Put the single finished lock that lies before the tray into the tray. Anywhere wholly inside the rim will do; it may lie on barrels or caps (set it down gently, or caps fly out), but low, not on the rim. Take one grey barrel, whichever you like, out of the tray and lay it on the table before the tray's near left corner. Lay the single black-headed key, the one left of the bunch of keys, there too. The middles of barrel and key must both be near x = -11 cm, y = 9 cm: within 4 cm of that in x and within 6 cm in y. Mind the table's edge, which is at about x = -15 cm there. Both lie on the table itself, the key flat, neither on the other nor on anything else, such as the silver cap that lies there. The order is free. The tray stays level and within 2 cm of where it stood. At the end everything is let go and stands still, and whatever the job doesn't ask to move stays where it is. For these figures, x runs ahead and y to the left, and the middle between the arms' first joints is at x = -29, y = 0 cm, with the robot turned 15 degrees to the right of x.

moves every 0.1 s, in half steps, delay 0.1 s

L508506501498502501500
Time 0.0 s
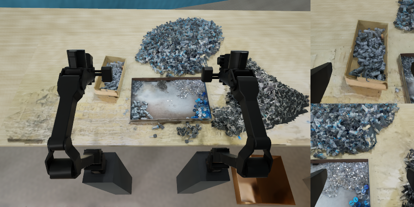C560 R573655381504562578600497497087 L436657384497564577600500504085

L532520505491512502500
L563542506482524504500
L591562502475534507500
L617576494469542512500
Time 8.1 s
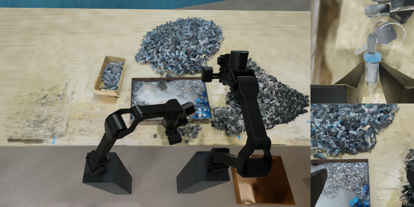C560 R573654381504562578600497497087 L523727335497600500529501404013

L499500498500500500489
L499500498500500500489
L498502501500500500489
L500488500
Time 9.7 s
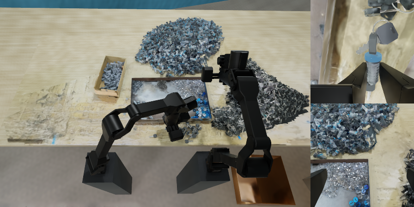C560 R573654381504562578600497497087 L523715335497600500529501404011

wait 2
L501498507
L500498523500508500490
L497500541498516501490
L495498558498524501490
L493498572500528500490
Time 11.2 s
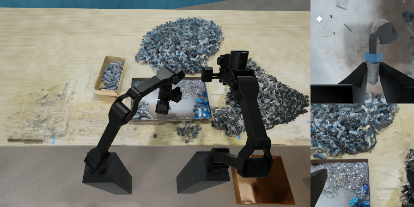C560 R573654381504562578600497497087 L515715368498600499484498401011

hold
hold
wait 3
L500512500
L500524500
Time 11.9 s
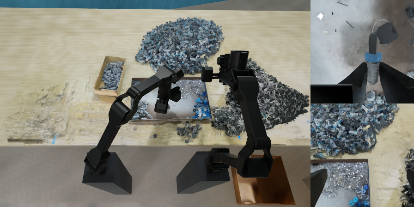C560 R573654381504562578600497497086 L514716368497600498483498401011

L500530500
L500530500
L502532499
L500530500
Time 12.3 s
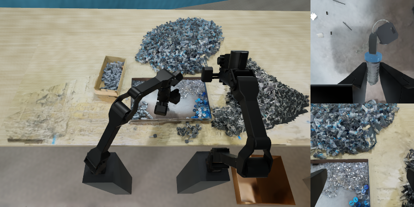C560 R573654381504562578600497497086 L514721368497600498483498401011

L500526500
L500516500
L500510500
L500510500
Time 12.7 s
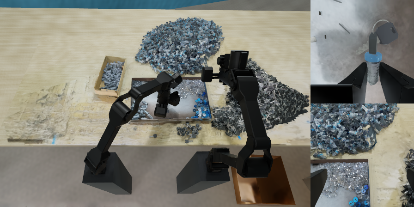C560 R573654381504562578600497497086 L514725368497600498483498401011

L500508500500502500514
L500504500498502501513
L500500500500500500512
hold
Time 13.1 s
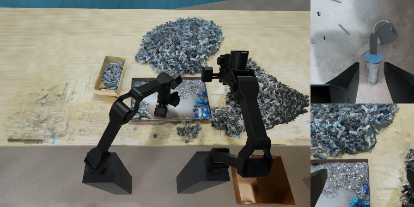C560 R573654381504562578600497497086 L514726368497600498483497402026

hold
hold
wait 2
L500488500
L500476500
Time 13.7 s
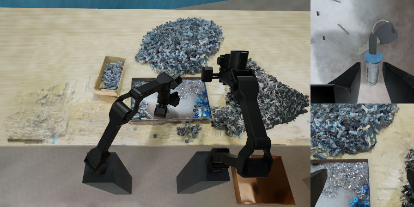C560 R573654381504562578600497497086 L514726368497600498483498402023

L500470500
L502470499
L500470500
L501468502
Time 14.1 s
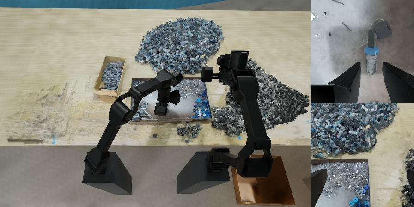C560 R573654381504562578600497497086 L514721368497600498483498402023

L500474500
L500486500
hold
hold
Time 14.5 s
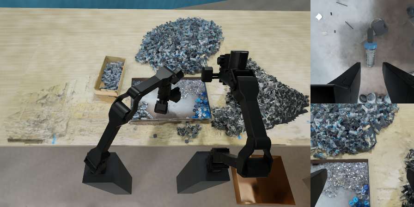C560 R573654381504562578600497497086 L514716368497600498483498402023

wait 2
L496500501500502500500
L485500507500508500500
L473500514498516501500
L460498521500522500500
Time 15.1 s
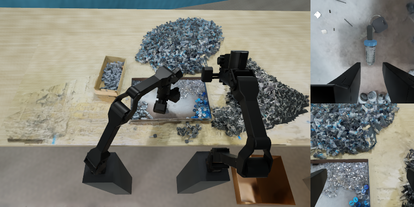C560 R573654381504562578600497497086 L513716369497600498479497402023

L450498524500528500500
L443500522500532500500
L440500524500532500500
L440500521500532500500
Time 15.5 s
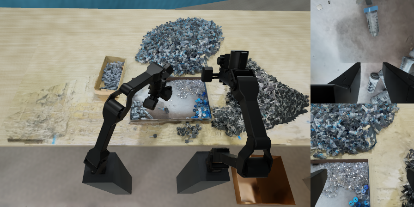C560 R573654381504562578600497497086 L502716373497600497461496408023

L445500518500530500500
L451500513500526500500
L463502508500520500500
L478500505500514500500
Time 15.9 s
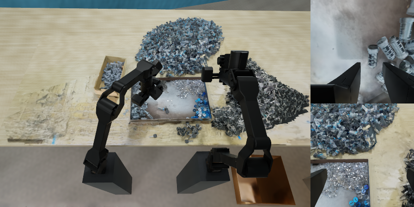C560 R573654381504562578600497497086 L491716376498600497444496417023

L491500502
hold
hold
hold
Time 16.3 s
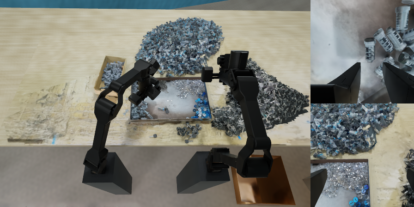C560 R573654381504562578600497497086 L489716377498600497440496420023

hold
L499512498500498500500
L494524499
L494530499
L497528502
L498530501
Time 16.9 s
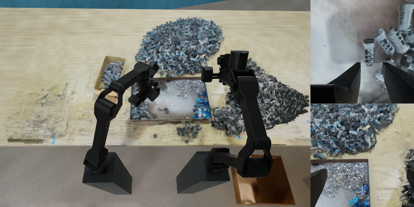C560 R573654381504562578600497497086 L488720376498600497441496419023

L499532498
L499526498
L499520498
L500514500
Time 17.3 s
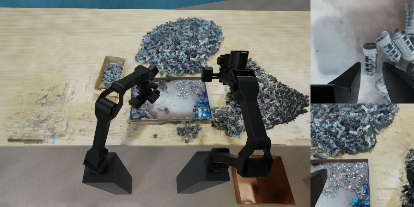C560 R573654381504562578600497497086 L488725376498600497441496419023

L500510500500498500476
L502504499500498500476
L502502499500500500488
L498502501500500500489
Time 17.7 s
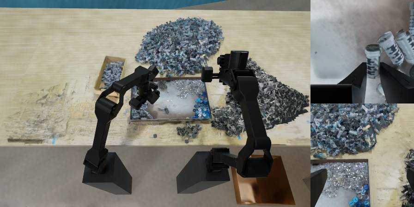C560 R573654381504562578600497497086 L488726376498600497441497419011

L499502498500500500489
hold
L500490497
L500478500
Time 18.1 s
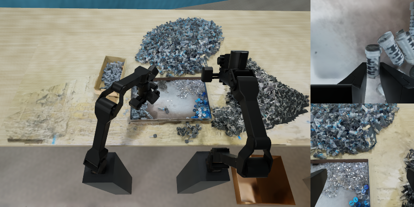C560 R573654381504562578600497497086 L488726376498600498442497419011

L500470500
L500466500
L500468500
L501468502
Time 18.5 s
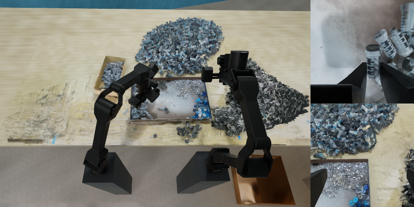C560 R573654381504562578600497497086 L488721376498600497442497419011

L501468502
L500472500
L500482500
L500494500
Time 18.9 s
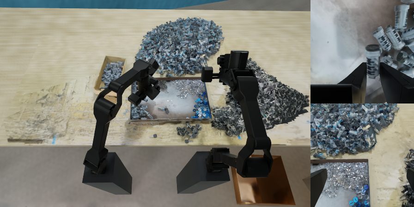C560 R573654381504562578600497497086 L488715377498600497442497419011

hold
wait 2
L499496496
L495494484500494500490
L488490469500488500490
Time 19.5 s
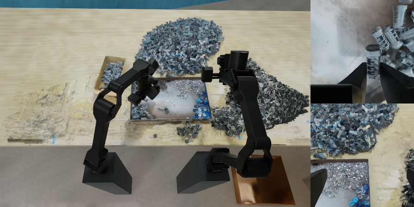C560 R573654381504562578600497497086 L488715376498600497442497419011

L480488455500482500490
L475488439500478500490
L467490426500474500490
L463496417500470500490
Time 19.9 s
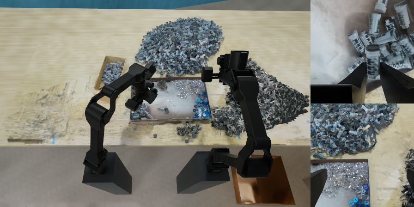C560 R573654381504562578600497497086 L484712366498600498453497412011

L458502411500468500490
L455510408500468500490
L455516408500470500490
L453522412500470500490
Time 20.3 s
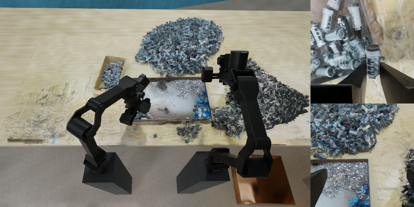C560 R573654381504562578600497497086 L476712348498600498473498404011

L456524418500472500490
L460528427500474500490
L469526441500480500490
L475522456500484500490
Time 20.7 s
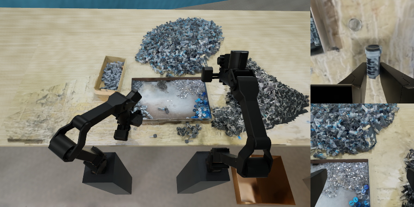C560 R573654381504562578600497497086 L468716333498600498491498400011

L486514476500490500490
L495506491
hold
hold
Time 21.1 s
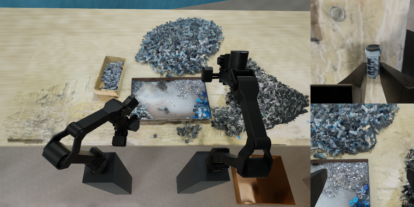C560 R573654381504562578600497497086 L465719328498600498498498400011

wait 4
L500512500
L500524497
L500528497
L499524498502502499490
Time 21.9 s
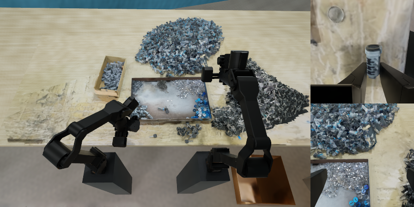C560 R573654381504562578600497497086 L465721328498600499497498400011

L499522498
L499520498
L500514497
L502512499
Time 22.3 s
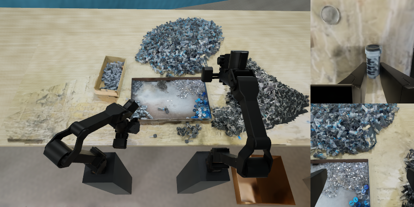C560 R573654381504562578600497497086 L465725328499600499496499400011

L500512500
L500508500498500501518
L499502498498500501518
L499500498500500500517
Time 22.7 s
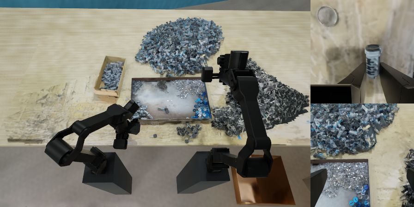C560 R573654381504562578600497497086 L466727328498600499496499400021

hold
hold
hold
hold
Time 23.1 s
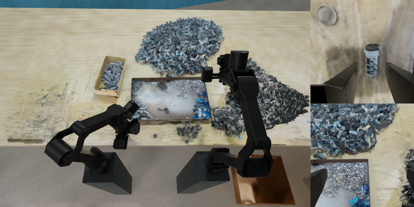C560 R573654381504562578600497497086 L465727328498600499496499400029

hold
L500488500
L499476498
L501468502
L500470500
L501478502
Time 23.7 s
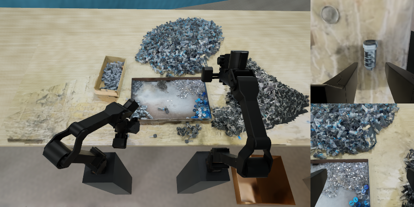C560 R573654381504562578600497497086 L465722328498600499496499400029

L501488502
hold
hold
hold
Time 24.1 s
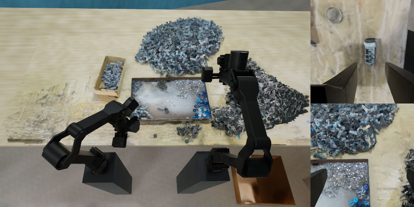C560 R573654381504562578600497497086 L465720328498600499496499400029

L508498504500498500500
L527494509500494500500
L559490517500488500500
L586488519500484500500
L608490514500482500500
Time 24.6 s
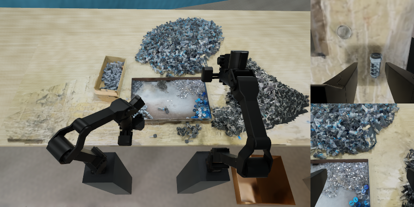C560 R573654381504562578600497497086 L474719330498600499502499400029

L619494506500480500500
L619500493500480500500
L607504484500482500500
L586508480500486500500
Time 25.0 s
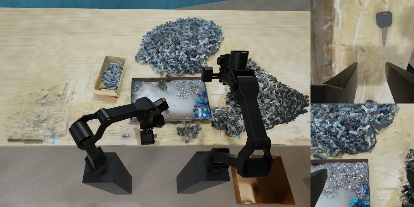C560 R573654381504562578600497497086 L497719331498600500515500401029

L554508485499492498500
L522504493
L506500498
hold
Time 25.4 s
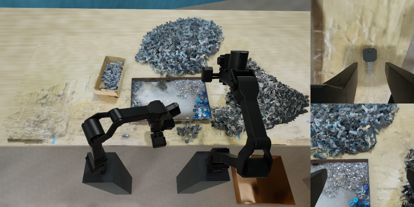C560 R573654381504562578600497497086 L506720329497600500520500402029

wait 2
L500510500
L500520500500498500500
L500524500
L500520500500498503500
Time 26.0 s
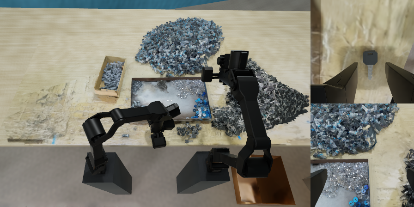C560 R573654381504562578600497497086 L506723329498600499520500402029

L500518500
L502516499
L500514500
L499512498
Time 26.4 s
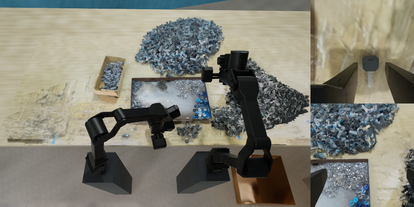C560 R573654381504562578600497497086 L506726329497600499521500402029

L499508498
L499506498
L498502501500498500471
L500502500500498500471
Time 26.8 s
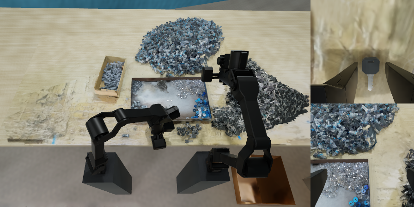C560 R573654381504562578600497497086 L506727329497600499521500402022

L500502500500500500485
L499500498500500500488
L500500500500500500488
L500500500500500500488
L500488500
L501476502
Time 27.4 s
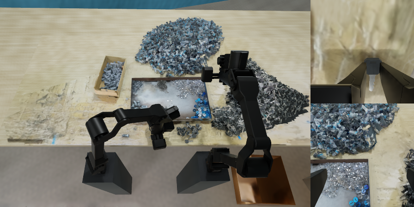C560 R573654381504562578600497497086 L506727329497600499522500402012

L500470500
L501474502
L501486502
L500496500
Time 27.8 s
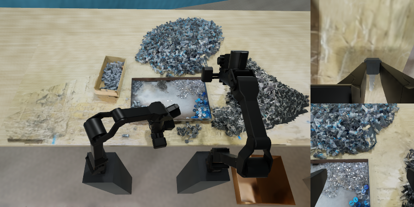C560 R573654381504562578600497497086 L506723329497600499522500402012

hold
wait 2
L474500505500492500490
L416500510502476499490
L370506506500464500490
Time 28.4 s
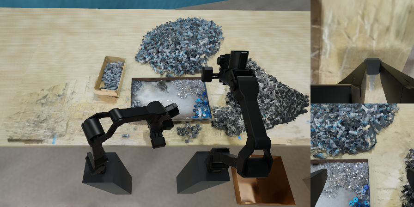C560 R573654381504562578600497497086 L502722329497600499525500403012

L388510497500468500490
L446506496500484500490
L490500497
hold
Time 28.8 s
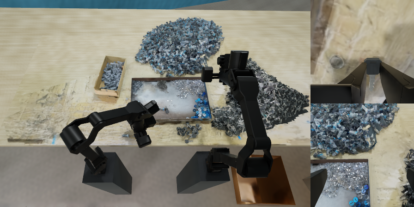C560 R573654381504562578600497497086 L485723330497600499541500409012

hold
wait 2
L501510502
L500524503
L500520500
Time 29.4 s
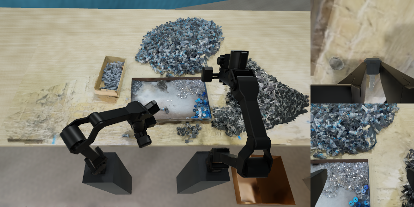C560 R573654381504562578600497497086 L485724330498600499541500409012

L499512498
L500508500
L499508498500500500517
L500504500500500500517
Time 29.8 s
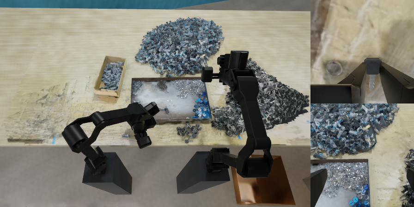C560 R573654381504562578600497497086 L485726330498600499541500409012

L499502498500500500516
hold
hold
hold
